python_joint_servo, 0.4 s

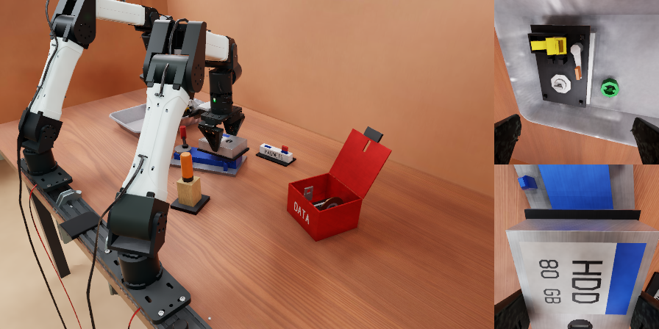R joints 32 134 117 -73 0 -73, 388 -11 85, 0 0 -100, 97 24 0, 74. L joints 14 126 112 -61 0 106, 471 381 130, 25 8 -97, -97 1 -25, 90. Camera -183 -695 521, 60 62 -50, 72 -70 0
right.servo_j([0.559, 2.333, 2.043, -1.280, 0.002, -1.266])
right.gripper.move(0.074)
left.servo_j([0.251, 2.207, 1.958, -1.067, -0.003, 1.846])
left.gripper.move(0.090)

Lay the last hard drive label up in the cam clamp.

right.servo_j([0.624, 2.391, 2.191, -1.320, 0.001, -1.408])
right.gripper.move(0.032)
left.gripper.move(0.091)
